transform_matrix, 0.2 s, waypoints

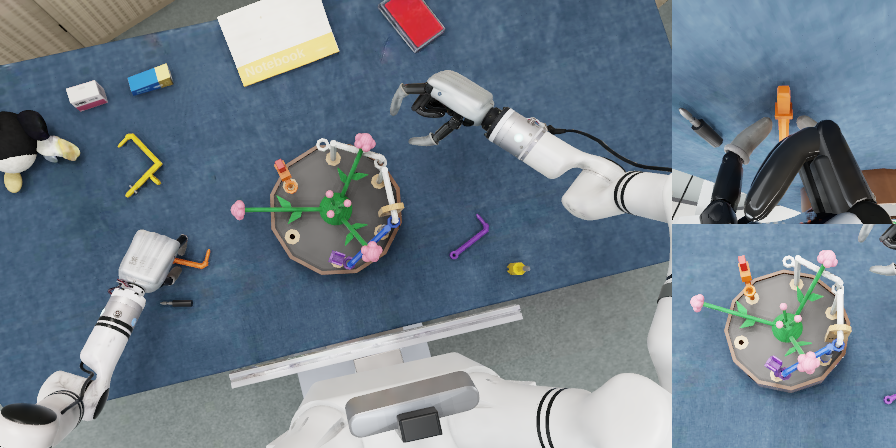R 439 -133 188, -27 91 -31, 93 33 18, 47, tips -23 95 124, -38 136 140, -30 83 79, -44 83 63, -60 81 54. L 323 337 12, -20 -42 -89, 90 -45 1, 24, tips 17 98 120, 42 120 139, 32 81 77, 43 81 61, 56 86 48. Camera 225 42 1008, 10 -2 -99, -24 -97 0
right matrix: -0.268 0.925 -0.267 0.439 0.243 0.334 0.911 -0.133 0.932 0.179 -0.314 0.188; gripper: 0.047; thumb: -0.023 0.095 0.124; index: -0.038 0.136 0.140; middle: -0.030 0.083 0.079; ring: -0.044 0.083 0.063; little: -0.060 0.081 0.054
left matrix: 0.398 0.895 -0.199 0.323 0.791 -0.445 -0.419 0.337 -0.464 0.009 -0.886 0.012; gripper: 0.024; thumb: 0.017 0.098 0.120; index: 0.042 0.120 0.139; middle: 0.032 0.081 0.077; ring: 0.043 0.081 0.061; little: 0.056 0.086 0.048

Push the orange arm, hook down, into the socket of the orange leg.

right matrix: -0.270 0.925 -0.267 0.439 0.245 0.334 0.910 -0.134 0.931 0.181 -0.317 0.188; gripper: 0.053; thumb: -0.023 0.096 0.123; index: -0.038 0.134 0.140
left matrix: 0.393 0.898 -0.197 0.323 0.793 -0.439 -0.422 0.335 -0.466 0.010 -0.885 0.008; gripper: 0.023; thumb: 0.017 0.099 0.119; index: 0.042 0.119 0.139
